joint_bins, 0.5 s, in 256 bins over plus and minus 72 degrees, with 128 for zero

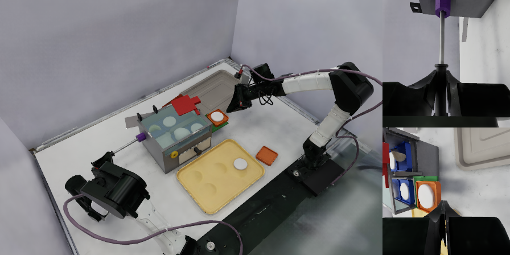R joints 6 85 47 -4 -25 33, 361 -184 125, 63 49 -60, -3 -76 -65, 0. L joints 24 125 53 56 83 102, 458 336 108, 52 -86 -3, -8 -1 -100, 18. Camera -154 415 903, 52 -39 -76, -61 -80 0

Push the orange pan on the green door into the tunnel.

135 128 128 128 128 128 0 128 128 128 128 128 128 1
